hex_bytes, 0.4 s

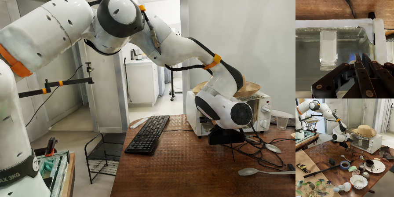R 267 373 842, 1 44 90, -100 0 1, 11. Camera 489, -2 28 96, 100 8 0

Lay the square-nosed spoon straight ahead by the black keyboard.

8AC76454A9D7930AAB6E2
